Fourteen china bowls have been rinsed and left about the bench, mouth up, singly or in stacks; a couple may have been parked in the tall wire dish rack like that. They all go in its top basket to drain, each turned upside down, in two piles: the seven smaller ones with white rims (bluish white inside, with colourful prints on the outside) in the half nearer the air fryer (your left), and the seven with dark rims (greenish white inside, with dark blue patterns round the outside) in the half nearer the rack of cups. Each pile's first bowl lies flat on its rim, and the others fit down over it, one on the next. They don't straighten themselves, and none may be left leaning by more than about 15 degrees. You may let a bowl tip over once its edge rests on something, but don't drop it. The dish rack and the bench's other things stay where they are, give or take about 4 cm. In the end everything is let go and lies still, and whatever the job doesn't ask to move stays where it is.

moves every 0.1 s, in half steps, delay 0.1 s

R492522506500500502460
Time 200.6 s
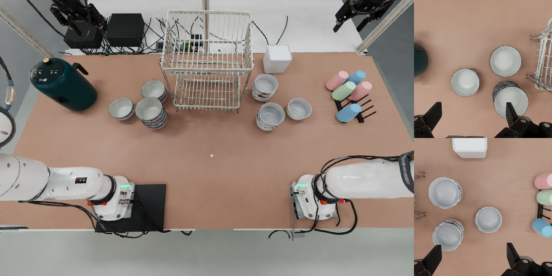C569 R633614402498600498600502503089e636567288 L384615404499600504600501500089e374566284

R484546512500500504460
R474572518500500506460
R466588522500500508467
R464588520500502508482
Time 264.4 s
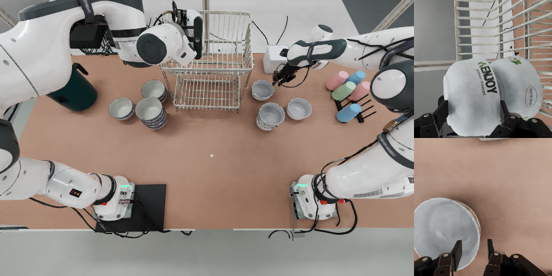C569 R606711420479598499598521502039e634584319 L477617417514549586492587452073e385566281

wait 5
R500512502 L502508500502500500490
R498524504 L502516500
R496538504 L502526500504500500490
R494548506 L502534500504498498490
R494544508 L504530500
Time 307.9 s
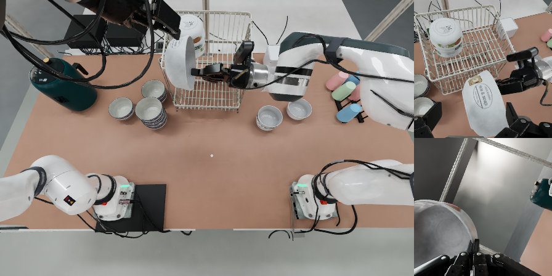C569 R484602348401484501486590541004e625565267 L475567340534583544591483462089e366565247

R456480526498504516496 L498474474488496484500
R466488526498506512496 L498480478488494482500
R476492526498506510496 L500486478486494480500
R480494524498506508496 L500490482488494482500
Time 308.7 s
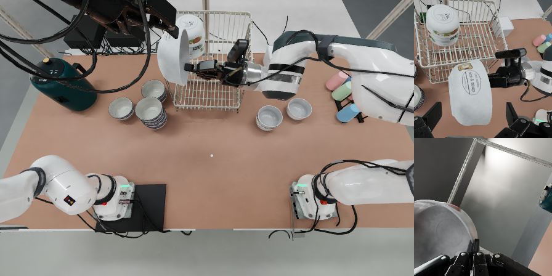C569 R480599350402478502481589541004e623565272 L475566337539583539591472470089e364566245

R490502510 L500500500498502490500
R496500504 L502494498500502490500
L502492498500504490500
R504496496 L502490498500504490500
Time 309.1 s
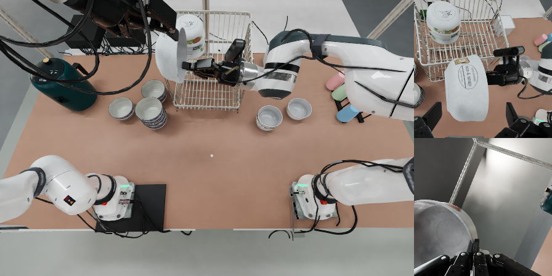C569 R478600352403477503480589540004e622566275 L474567337539584538591471471089e364566245

R504498494 L502490498500504490500
R506498494 L498492498500502492500
R506500496 L498496498
R506500496
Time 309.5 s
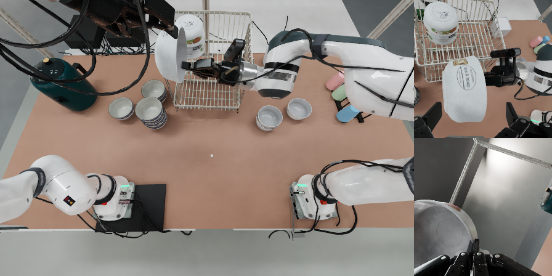C569 R478600352403477503480589541004e622566275 L474566337542582538590467471089e363566244

R506500496
R506498496
R506498496
R506500496
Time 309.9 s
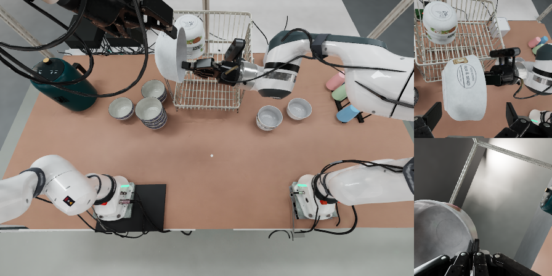C569 R478599352403477503480589541004e622566275 L474566336543582538590466471089e362566244

R504502496
R504504496
R504504498
R502504498
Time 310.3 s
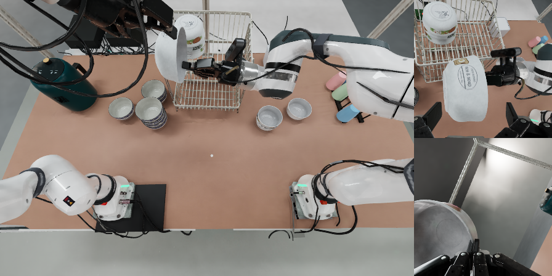C569 R479599352403477503481589541004e622566274 L474566336543582538590467471089e362566244

hold
hold
hold
hold
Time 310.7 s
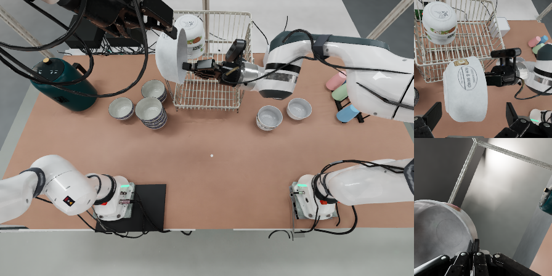C569 R479600352403478503481589541004e622566274 L474566336543582538590467470089e362566244

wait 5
L500504504
L500510506500502498500
L498516510
L496524514500502496500
L494530514
L494532512
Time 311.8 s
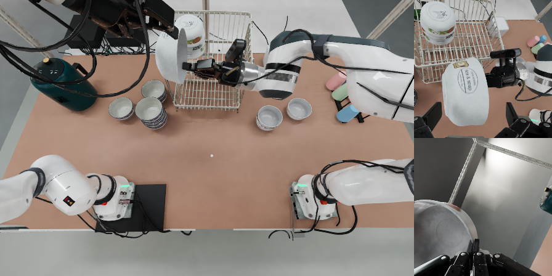C569 R479600351403477503481589541004e622566274 L475568338544582537589466470089e362566244

L492526504
L494522502
L494520500
L494518500
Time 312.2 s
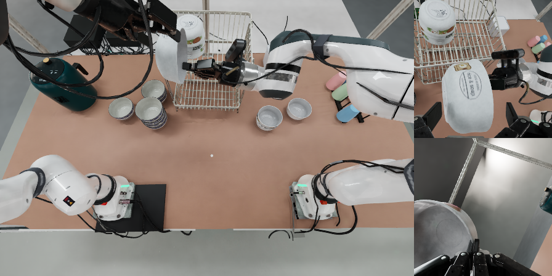C569 R479600351403477503481589541004e622566274 L475571340545582537589465470089e362566244

L494518500
L494520500
L494518500
L492516500
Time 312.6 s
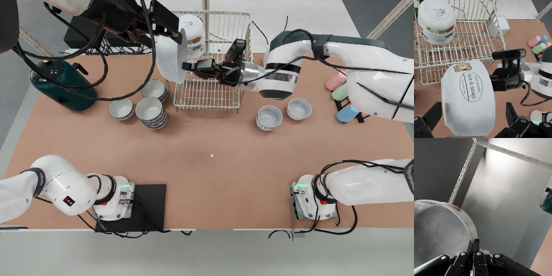C569 R479600351403477503481589541004e622566274 L476573341545582537589465470089e362566244

L492512498
L492508496
L492506494
L492506494
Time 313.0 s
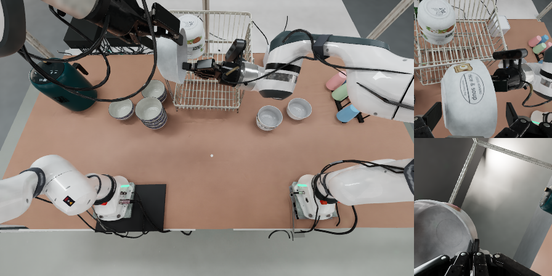C569 R479600351403477503481589541004e622566274 L476574342545582537589465470089e362566244

L490504494
L490504494
L490502494
L494500494
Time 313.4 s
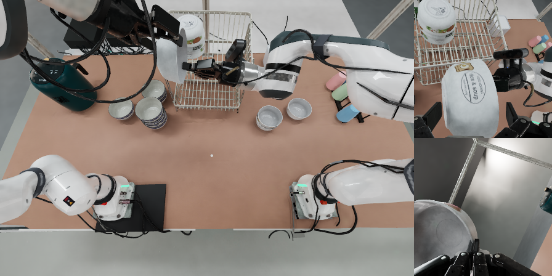C569 R479600351403477503481589541004e622566274 L475575341545581537589465470089e361567244

L496500496
hold
hold
L504500502
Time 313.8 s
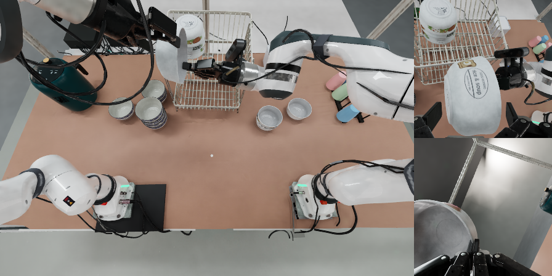C569 R479600352403477503481589541004e622566274 L474575341545581537589465470089e360567243

L504500502
L504498502
L504498502
L504498502
L504498502
L504498502
L504498502
L504498502
L504498502
L504498502
L504498502
L504498502
L504498502
L504498502498500498460
L502500500498500498460
L500500500500500500460
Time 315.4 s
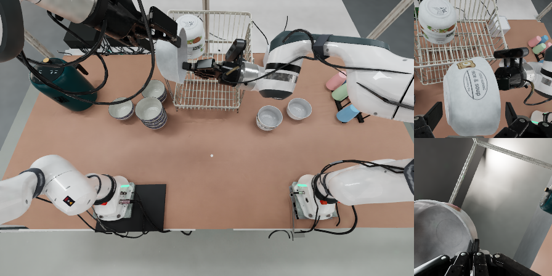C569 R479600352403477503481589541004e622566274 L475575341545581537588465470080e360567243

L500500500500500500460
L500500500500500500460
L500500500500500500460
hold
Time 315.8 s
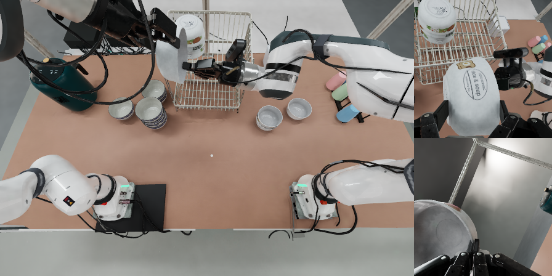C569 R479600352403477503481589541004e622566274 L475575341545581537588464470073e361567243

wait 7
R500500500500500500536
R500500500500500500536
R500500500500500500536
R500504502500502498524
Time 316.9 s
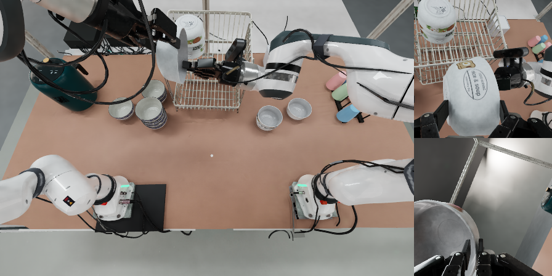C569 R479599351403477503480589541021e622566274 L475575341545581537588464470073e361567243

R500508502500502498512 L496496500
R500508502 L496494498
R500508502 L496494498
R500508502 L496494498
R500508502 L496496498
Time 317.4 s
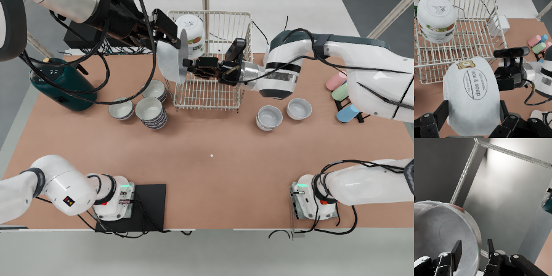C569 R479599352403477503480589541040e622566274 L475575341545581536588464470073e361567244

R500506500 L496498498
R500504498 L496498498
R500504498 L496500498
R512506496 L492500498
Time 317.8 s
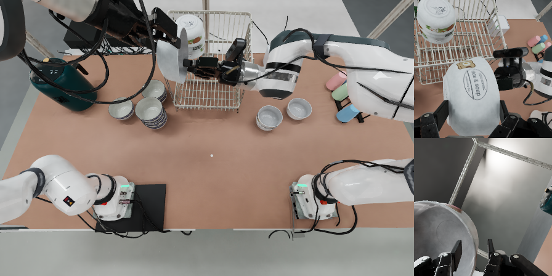C569 R479599352403477504481589541040e622565274 L475575341545581537588464470073e361567243

R524508496 L486500500
R550514494 L474502498500502502490
R576514494 L464504496498504506490
R598518488502498496500 L454510492494508512490
R608522480502496490500 L446514486492512516490
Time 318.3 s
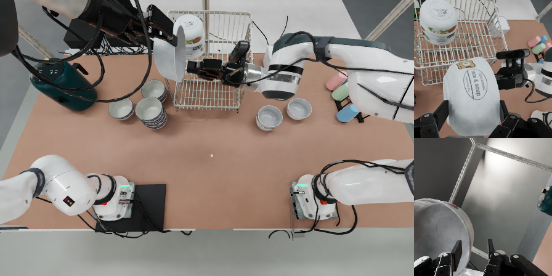C569 R485603354403477505481590540040e624565271 L472574342545582536589466469073e360567243

R604522472502494486500 L450512486490514516490
R602524464502490482500 L452510484490518518490
R602530462504490478500 L456510484490520520490
R602536460504488474500 L456510484488522522490
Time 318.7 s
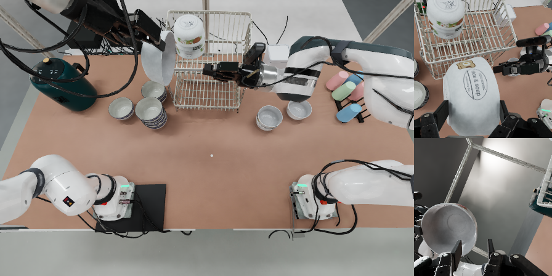C569 R499607353401484504487590541040e627564263 L464576340539587530589472463073e358567244

R582528466502490478500 L470508488490518518490
R582530464502490476500 L474508496490518520490
R582534462502490474500 L480510502490520522490
R592542462502488470500 L478514506490522526490
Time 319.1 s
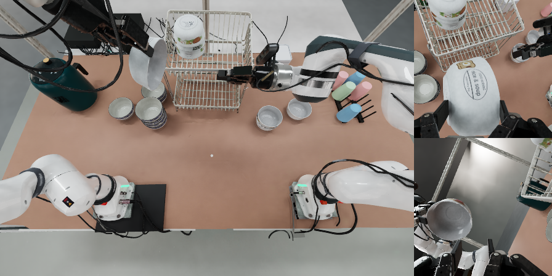C569 R509611351400494502495590542040e630565256 L458577338535591524587478457073e358567245

R578532466500490476500 L484510510492518522490
R582532466500490474500 L484510514494518524490
R584536464500490472500 L480510518496518526490
R592542462502490468500 L476512518496520530490
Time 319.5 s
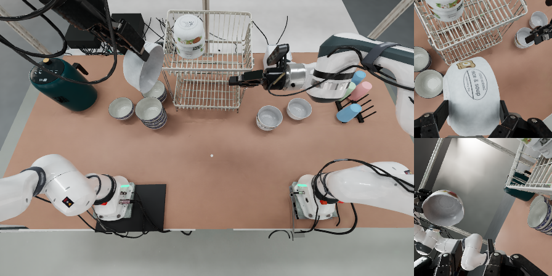C569 R519617349400507499506590543040e632565250 L454579338529594517584483449073e360565249

R578532466500492474500 L480508518498516526490
R580534464500492474500 L484508522498516526490
R584538462500490472500 L484508526500518528490
R592544462500488468500 L480510528500520530490
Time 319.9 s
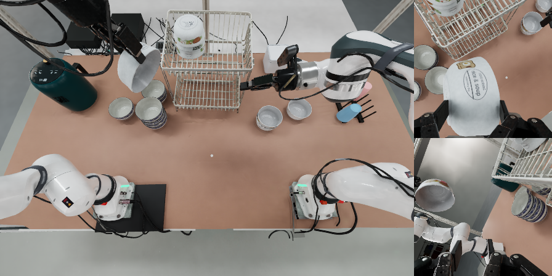C569 R531624346402522496518587545040e633567243 L451580339519597513580492441073e364564253

R578534468500492474500 L486508524500516526490
R580534470500492474500 L488508528502516526490
R584542470500492470500 L488508530502518528490
R592548468500490466500 L486510532504522532490
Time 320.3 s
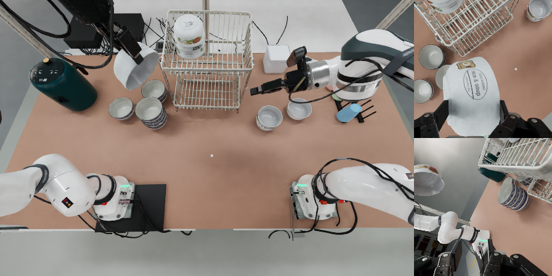C569 R540628345406533494526584547040e634568240 L449581341511599512575500434073e367564257

R576536474498492474500 L492508528504516526490
R574540482498492474500 L496508530504518526490
R576548490498492470500 L496508534506520528490
R584558496498492466500 L492510538508522530490
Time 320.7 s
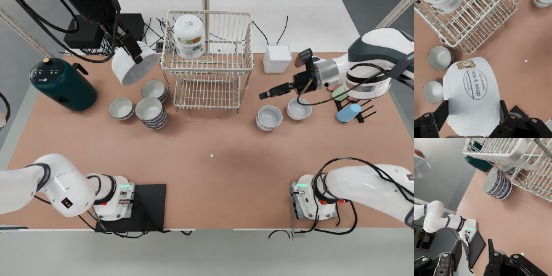C569 R552636344412546491537579550040e633569238 L447583344501599513567509426073e370563260

R582562508498492466500 L496510542510522530490
R578564518498490466500 L498510544512524528490
R572566528498490466500 L500510546514524526490
R552552528496492474500 L500506538512518520490
